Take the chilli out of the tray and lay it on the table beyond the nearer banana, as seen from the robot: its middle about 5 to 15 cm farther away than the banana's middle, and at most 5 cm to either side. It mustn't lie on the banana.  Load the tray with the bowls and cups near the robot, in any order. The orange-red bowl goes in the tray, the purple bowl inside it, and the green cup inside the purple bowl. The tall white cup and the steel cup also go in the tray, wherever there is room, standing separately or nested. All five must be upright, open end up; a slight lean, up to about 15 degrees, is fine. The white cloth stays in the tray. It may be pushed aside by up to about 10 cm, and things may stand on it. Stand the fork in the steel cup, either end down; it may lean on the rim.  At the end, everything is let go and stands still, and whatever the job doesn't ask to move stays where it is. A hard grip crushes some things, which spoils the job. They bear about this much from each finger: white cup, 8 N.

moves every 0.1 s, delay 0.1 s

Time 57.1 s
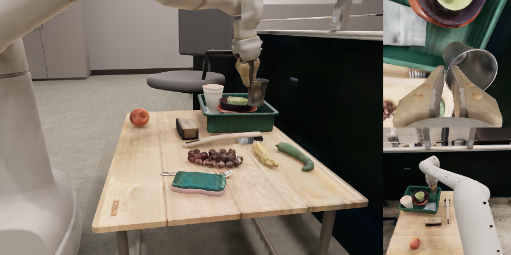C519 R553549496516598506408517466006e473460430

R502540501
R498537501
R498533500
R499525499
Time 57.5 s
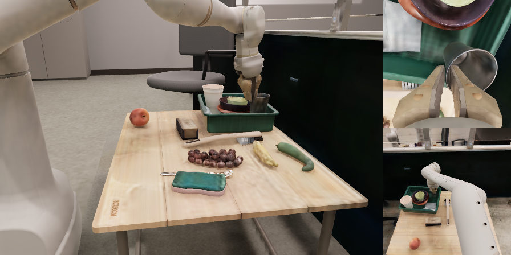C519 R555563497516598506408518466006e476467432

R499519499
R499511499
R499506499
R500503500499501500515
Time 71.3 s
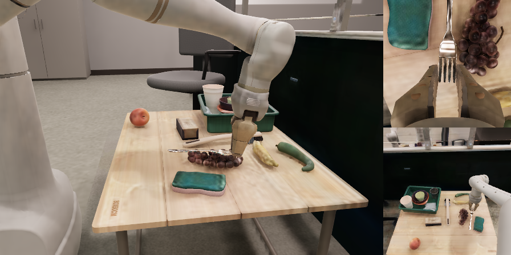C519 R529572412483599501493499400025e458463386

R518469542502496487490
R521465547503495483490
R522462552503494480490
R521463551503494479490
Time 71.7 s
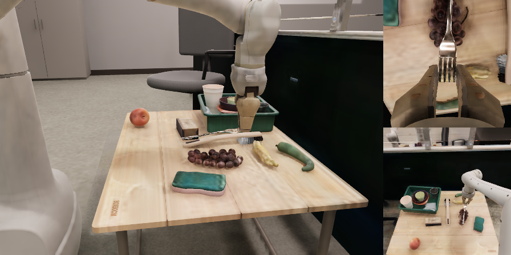C519 R537560429504600503498503400025e456454388

R520463552503493478490
R520463551503492477490
R520463553503492477490
R520464553504492476490
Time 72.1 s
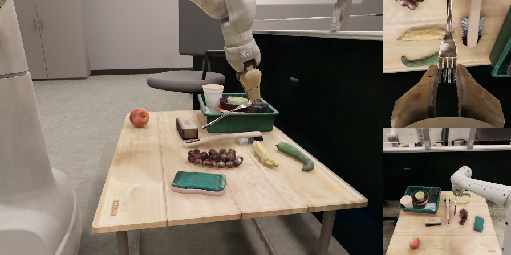C519 R548545450537593509509506401025e452444391

R520465554504492476490
R519467552503493477490
R519468555503492478490
R519469556503492479490
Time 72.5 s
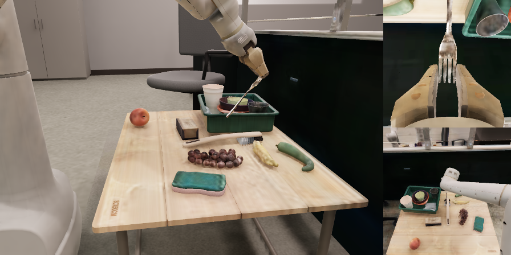C519 R558530471566573518521505402025e452440397

R520472556503494480490
R519477558503494482490
R517488550502495487490
R516496541501497490490e518513526
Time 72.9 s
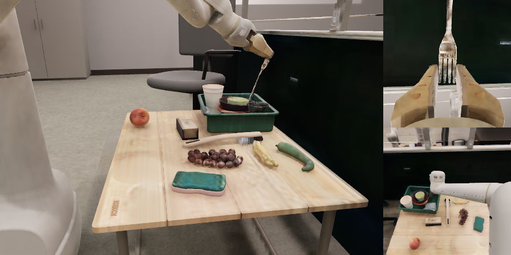C519 R567518494582551526530501405025e458443405

R509516523501498494490e515515518
R503532509500499497490
R500542499
R498543501
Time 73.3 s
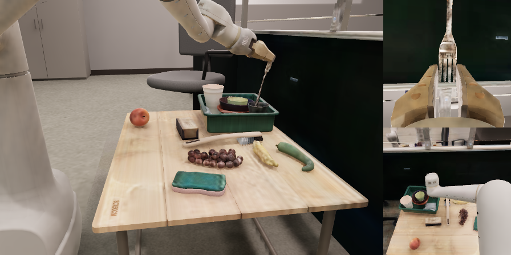C519 R571525502586543529532499405025e464450412

R498537501
R498531500
R499523500
R499517500
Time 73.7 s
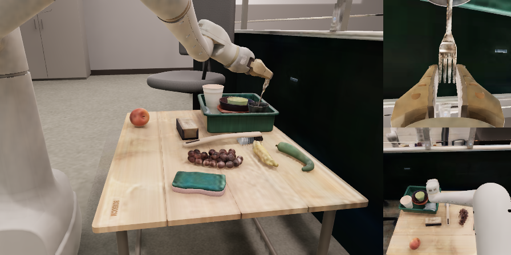C519 R570539502585543529532499405025e468459413

R500508500
R501502500
R501499500501500500514
R500500500501499500514
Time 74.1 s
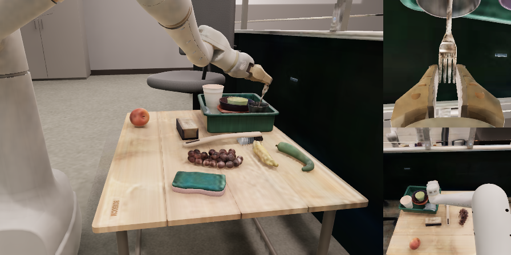C519 R570542502585544529532499405025e469461413

R500500500500499500511
R500500498
R500500498
hold
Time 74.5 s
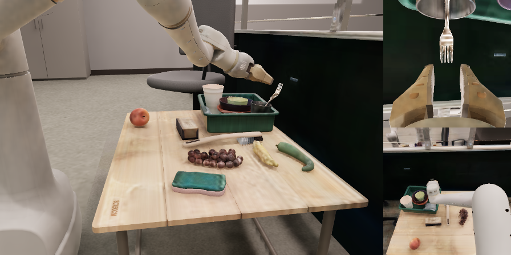C519 R570542503585544529533499406037e469461413

hold
hold
hold
hold
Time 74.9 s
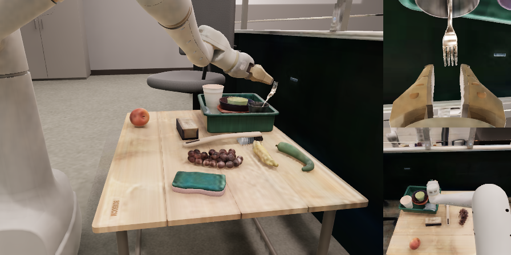C519 R570542503585544529533499406037e469461413

hold
R490494496
R480489493
R470476489501501500519
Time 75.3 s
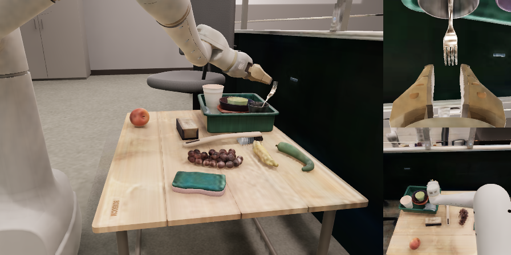C519 R566540501585544529533499406037e466457410

R463466487501500500519
R464455488500500500524
R467451488500500500515
R475455493500499499507
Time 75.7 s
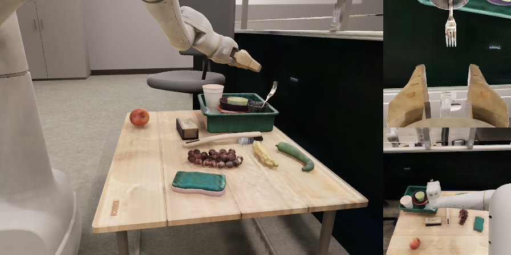C519 R553527496585544529533500405065e459447403

R482464493
R491481498
R498494500e496492502
Re500496504
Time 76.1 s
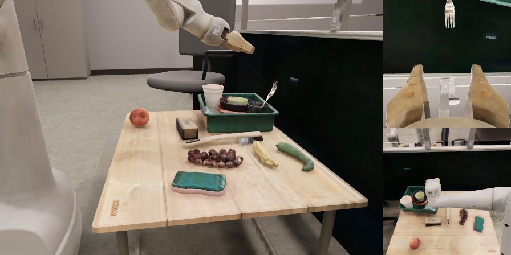C519 R547515494585544529533499406069e451438399

R499500502
R499500503
R499500503
R499500502
R499500502
R499500502
R499500502
R499500502
R499500502
hold
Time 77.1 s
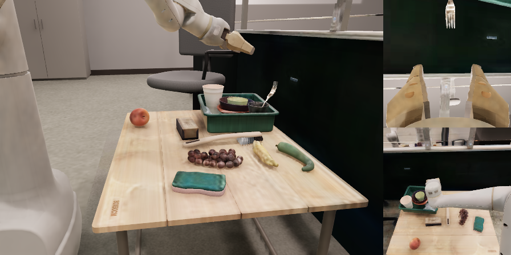C519 R547515494585544529533499406069e451437400

hold
hold
hold
hold
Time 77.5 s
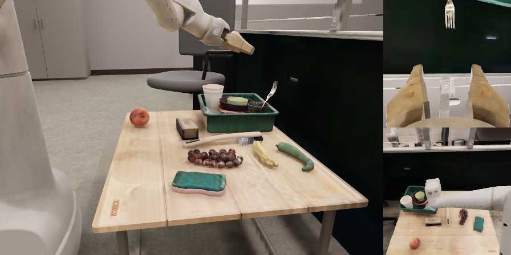C519 R547515494585544529533499406069e451437400

hold
hold
hold
hold
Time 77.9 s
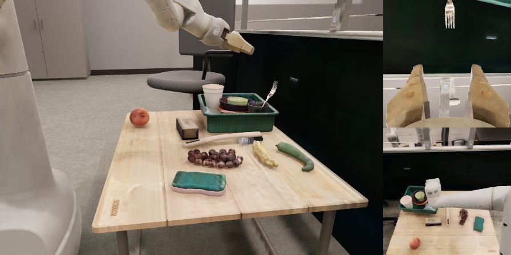C519 R547515494585544529533499406069e451437400

hold
hold
hold
hold
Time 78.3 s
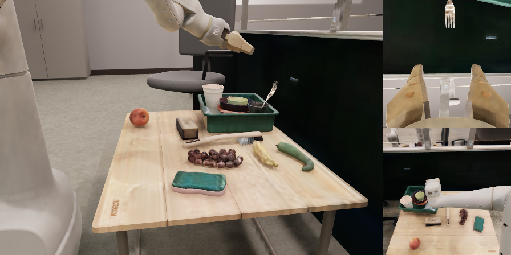C519 R547515494585544529533499406069e451437400

done
